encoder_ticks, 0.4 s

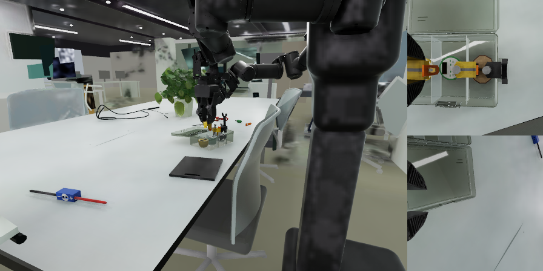R joints -42 -57 49 -104 -48 37 28, 521 -153 99, 39 67 -63, 85 -53 -3, 27. L joints -96 20 -103 -106 23 63 -63, 422 11 105, -2 -1 -100, -94 35 1, 24. Camera 89 833 297, 38 -89 -28, -92 -39 -1
1568,1396,2607,863,1498,2464,2368,27,956,2271,879,847,2305,2764,1331,24

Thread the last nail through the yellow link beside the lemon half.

1608,1379,2553,894,1505,2473,2370,27,956,2271,879,847,2304,2764,1331,12
